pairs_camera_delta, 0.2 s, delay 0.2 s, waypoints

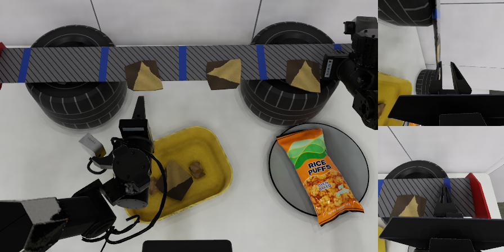R 319 -154 822, 1 -52 85, 100 2 0, 0. L -95 -42 750, 0 -87 50, -4 -49 -87, 23. Camera 851, 0 -42 -91

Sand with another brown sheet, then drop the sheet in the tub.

R: position x=+0 y=+14 z=+17 rotation rx=-3.6 ry=+0.3 rz=-0.4 | L: position x=+0 y=-25 z=+40 rotation rx=+1.8 ry=-1.2 rz=+0.0
